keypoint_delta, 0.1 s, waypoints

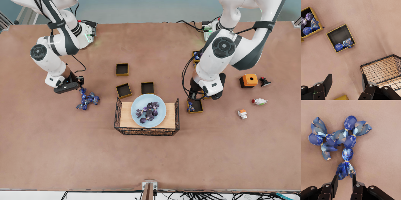R -470 854 408, 0 100 0, -94 0 -33, 30. L 194 723 298, -5 100 -4, -36 -5 -93, 60. Camera 934, -2 94 35, 100 2 0

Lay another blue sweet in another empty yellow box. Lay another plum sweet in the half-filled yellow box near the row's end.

R499503495496500500504500503 L489459499507499500495500494
